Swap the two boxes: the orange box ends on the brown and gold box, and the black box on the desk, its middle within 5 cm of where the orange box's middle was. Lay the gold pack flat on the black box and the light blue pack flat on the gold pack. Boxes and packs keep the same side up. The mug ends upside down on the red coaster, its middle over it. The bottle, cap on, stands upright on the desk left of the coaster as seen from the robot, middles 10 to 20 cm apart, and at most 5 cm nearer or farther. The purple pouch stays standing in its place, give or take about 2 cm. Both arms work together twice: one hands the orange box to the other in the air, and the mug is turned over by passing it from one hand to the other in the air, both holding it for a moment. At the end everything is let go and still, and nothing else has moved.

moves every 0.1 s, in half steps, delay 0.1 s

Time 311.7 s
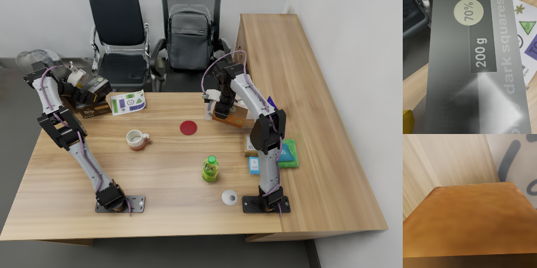C560 R528697397493600504530498595058 L371698425539575553581499441093

L505538511492496501500
L498526505495496502500
L496520502495496504500
L496516502495496504500
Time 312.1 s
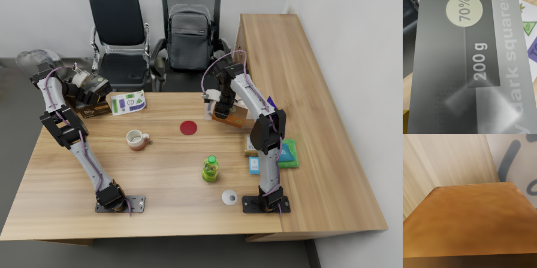C560 R528697397493600504530498595058 L372701426540576552580498440093

L496516502495496504500
L496514500495496504495
L496514500495496504495
L497512499495496502490
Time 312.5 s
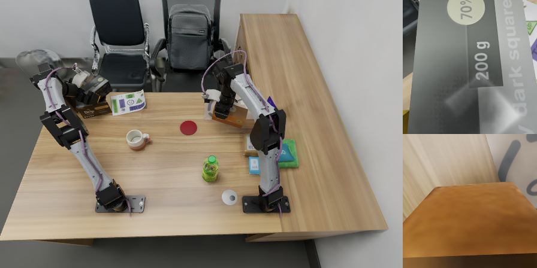C560 R528697397493600504530498595058 L372702426540576551581498441089

L498508501496496502490
L498502501498498501490
L498502501498498501490
L500500500500500500490
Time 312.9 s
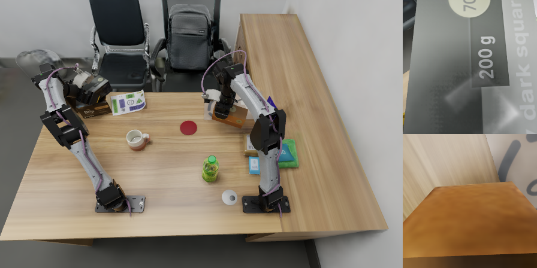C560 R528697397493600504530498595058 L372703426538577551582498442075

L500500500500500500490
L500498500500500500490
L500498500500500500490
L500500500500500500490
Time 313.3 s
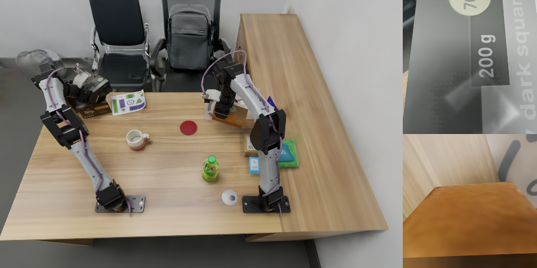C560 R528697397493600504530498595058 L372703426538578551582498442064

L500498500500500500490
L500498500500500500490
L500498500500500500490
L500498500500500500495
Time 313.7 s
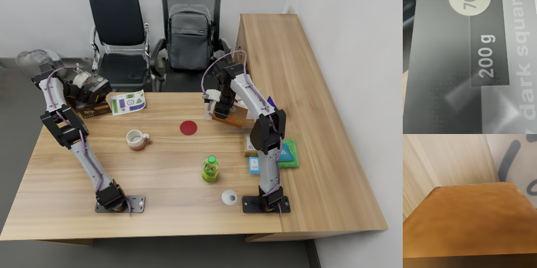C560 R528697397493600504530498595058 L372703426538578551582498442061

L500498500500500500495
L500498500500500500495
L500498500500500500505
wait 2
R500496500500506504500 L502490499504500498500
R500490500501512506500 L504480498
R506466493506526513500 L504464500507500497500
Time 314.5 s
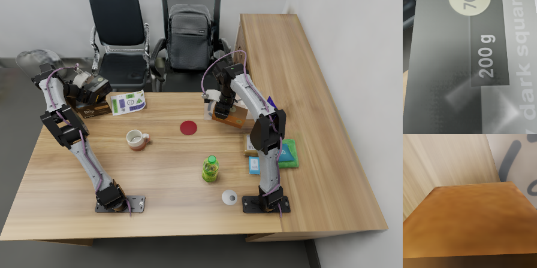C560 R528697397493600504531499595058 L372703426538578551582498442061

R512440488511540519500 L505446502507498497500
R526400479519554527500 L501416508515494500500
R538366476526566532500 L499392513521492503500
R547354477529574535500 L502376514527492507500
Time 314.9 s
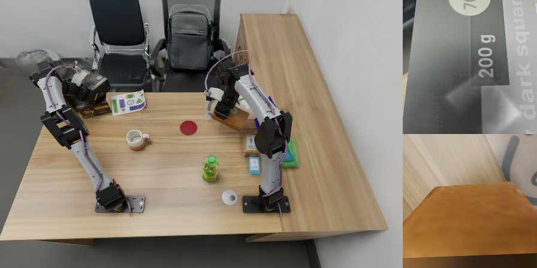C560 R530688392486598511550498587058 L371699427537577552583498445061

R548356474530576537500 L509354516536492512500
R546366475527578536500 L541356508537496514500
R547374477525578537500 L571360505538502516500
R545378482525572535500 L616398494532510512500
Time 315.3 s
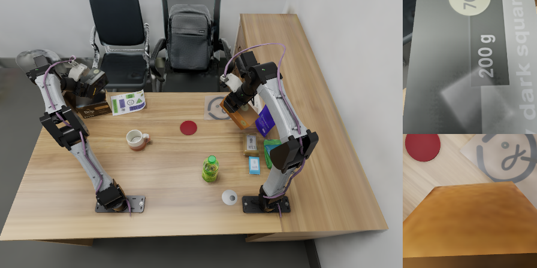C560 R537668387478593530575497567058 L374690427533575557585502448061

R545376484527566531500 L642436493526516508500
R537390490527552525500 L656468486518518505500
R532404492524540520500 L655476489517518503500
R524436500518526511500 L650472491520516504500
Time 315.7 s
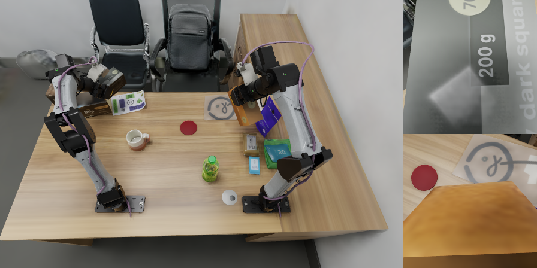C560 R541652383475585546590503544058 L399688423538575554579503439061

R519460507512518508500 L648466492523514503500
R514476511511512504500 L648462492525514502500
R514478511510510502500 L649462494524514500500
R512478512512508501500 L650466496523514498500
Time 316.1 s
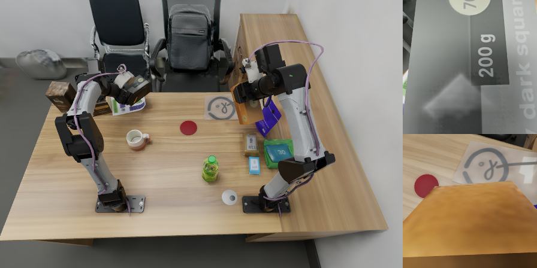C560 R542648382475584549592505538058 L429694417545577546571501429061

R512478512512508501500 L651468495523514498500
R509478511512506501500 L652472492521514497500
R504478509510504502500 L652470492522514495500
R501482508510502502500 L652466492521514493500
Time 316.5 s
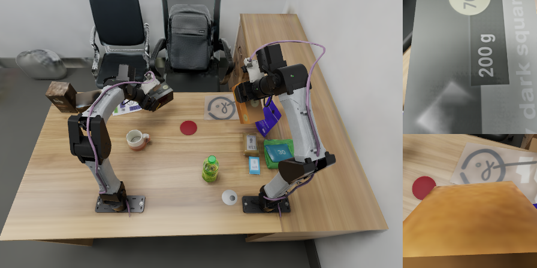C560 R544647383477583551594504535058 L456698412549578538561500421061

R499488507505502502500 L653470494520514491500
R500496504 L656478495516516493500
L659490496514516492500
R499504503 L658494501512516492500
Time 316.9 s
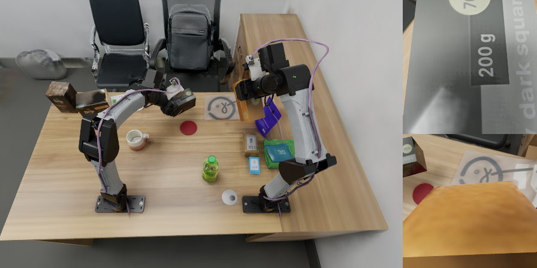C560 R544645383476581554594504535058 L482701405553579531551500414061

R497506503 L659486502513514490500
R499506503 L663476505515514489500
R499506503 L666474502514516487500
R499506503 L667476499514516487500
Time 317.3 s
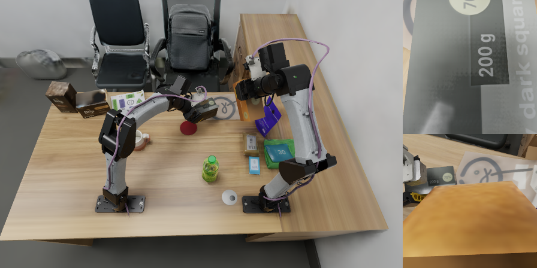C560 R544645383476581554594504535058 L504707401555580524542498409061

R499506503 L664480494510518489500
R499506503 L649482500511516486500
R498506501 L637482506512514483500
L598492513514508483500
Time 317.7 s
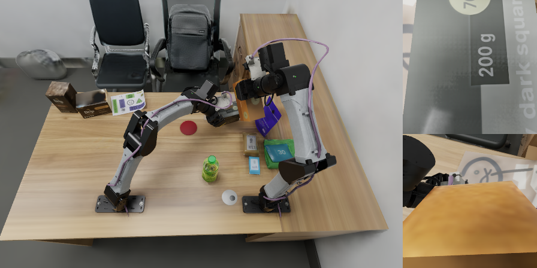C560 R544645384477581554594504535058 L531710398559578518530498405061

L569500517516504482500
L539510518515500484500
L527516521515498484500
L520520520512498488500
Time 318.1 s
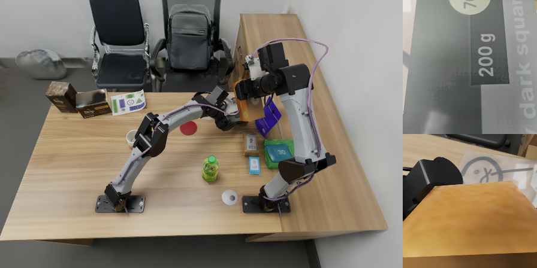C560 R544645384477581554594504535058 L539718397561578516527498404061

L518522516510498489500
L517516512509500491500
L513510509507500492500
L512506508506500495500
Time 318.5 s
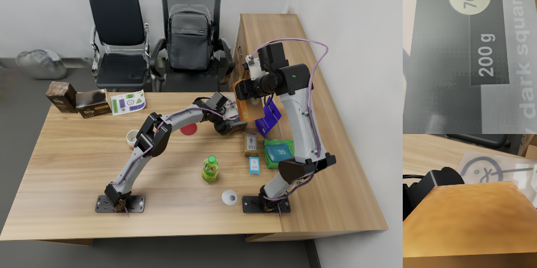C560 R544645384477581554594504534058 L538726396559580515528497404061

L510506507505500498500
L509506505505500498500
L509504505505500498500
L507504506505500498500
L507504506
L507504506
L507504506
L507504506
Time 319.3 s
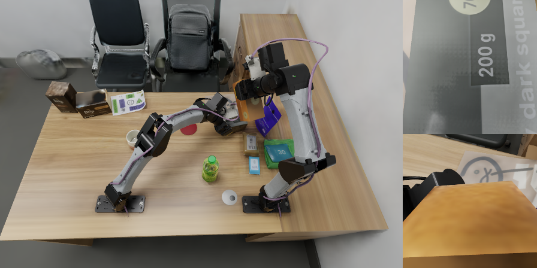C560 R544645384477581554594504534058 L539727396559579516528498404061

L504502505
hold
hold
hold
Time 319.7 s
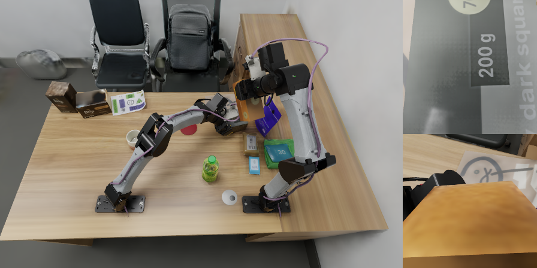C560 R544645384477581554594504534058 L539727397560579516528499404061

hold
hold
L499496498499500498534
L501490497499502498534
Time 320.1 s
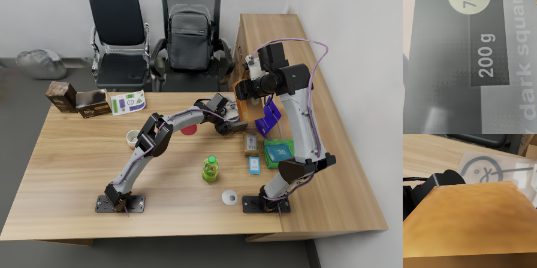C560 R544645384477581554594504534058 L540727397560578517528499404073

L501490497498502496521
L500488496
L498486495
L494486492
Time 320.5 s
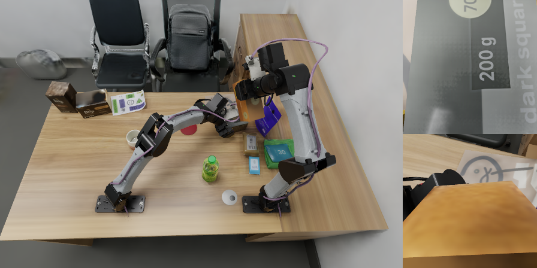C560 R544646384477581554594504534058 L540727397560578517528500404094

L483474486496504500500
L473458484496504500500
L457426482
L443390482500502496500
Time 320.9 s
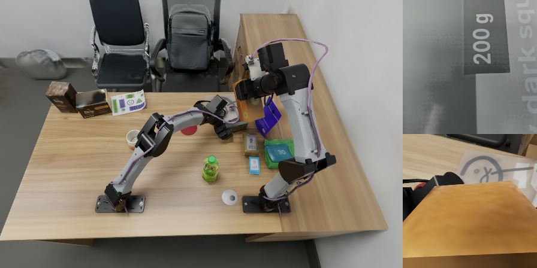C560 R544646384477581554594504534058 L537730395558580515528498404094

R500498500 L426358477507498492500
L409346478513492490500
R499498503502512504500 L383360454515486493500
R499500507501524508500 L367378440518480496500
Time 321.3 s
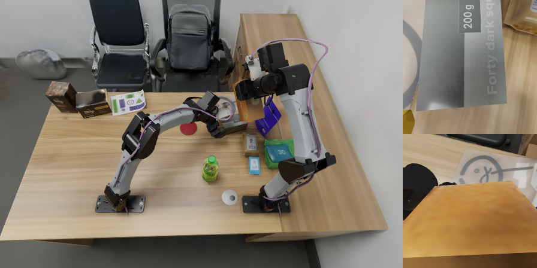C560 R544646384477581553594504534058 L527715390559579518530500405094

R477524508492544517500 L347398420518476501500
R452542506486562528500 L339406413518472501500
R414574499474574536500 L334412411518470501500
R391596497464584541500 L333416409517468503500
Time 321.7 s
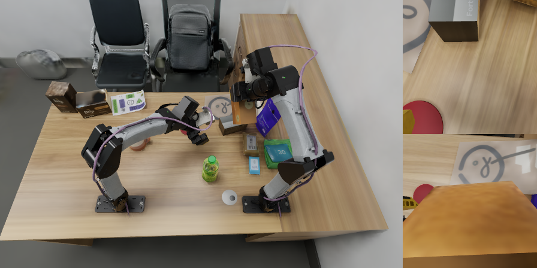C560 R537654382483585549598514512059 L500700373555577531539509408094

R377614501457590541500 L336420410517468503500
R370628504453594541500 L335428408516468506500
R370632504450596540500 L358442424514472502500
R368628500450598540500 L382456439512476501500
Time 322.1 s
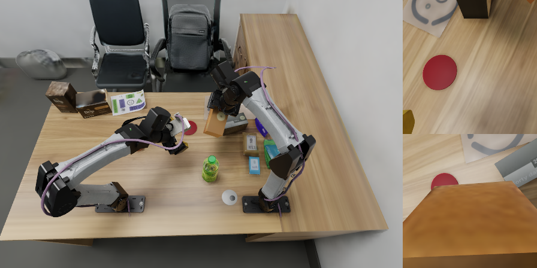C560 R519671380485593535593525474059 L480687360553571546549518415094

R375622500453590537500 L423484465506480504500
R379620495455580531500 L449508484500484504500
R408600496463560521500 L469518494496488506500
R432580496472544515500 L478516495494492505500
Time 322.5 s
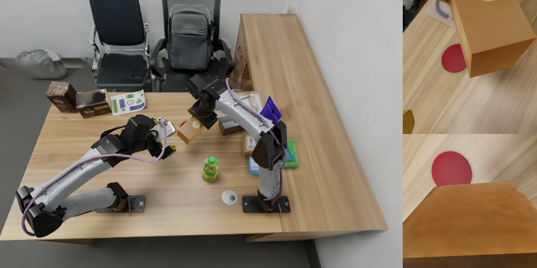C560 R499694379483597517568524431059 L470683355550568554555523420094

R462544498483528510500 L482504495496494502500
R479518498492516506500 L484502494496494502500
R489506496495508502500 L484502494496494502500
R493506494 L484502494496494502500
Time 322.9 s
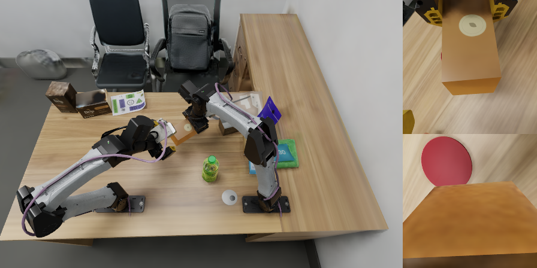C560 R494699380482597514559522422059 L470683355549568554556523420094

R495506494 L487500495
R496506495 L489498496
R496506495 L493496499
R498504496 L498496501
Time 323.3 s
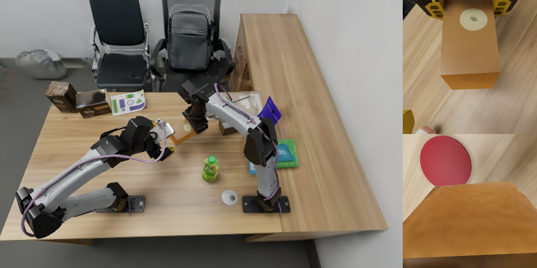C560 R494700379482598513558521421059 L468683355547569554557522421094

L501498502
R502496499
R502496499
hold
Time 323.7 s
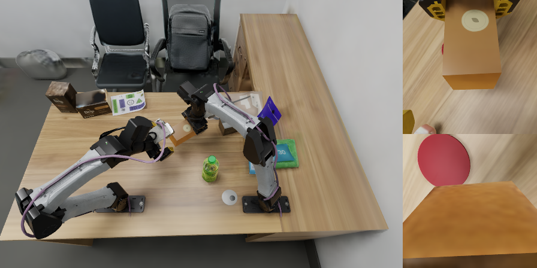C560 R494700379482598512558521421059 L467684355547570554558522421094

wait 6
L501496502
L501496502
L501496502
L501496502
L501496502
L500496500
L502496499
L502496499
L502496499
L510492507505502496500
L517488512507504492500
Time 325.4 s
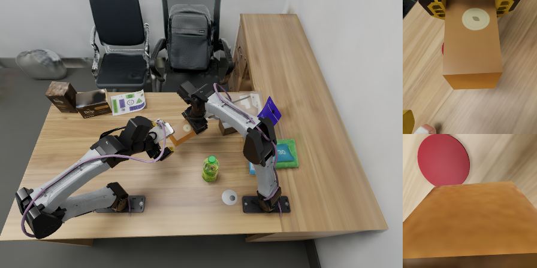C560 R494700379482598512558520421058 L468684355547570554558522421094

L525500526508504490500
L529518535507502490500
L530542537502502495500
L528562533
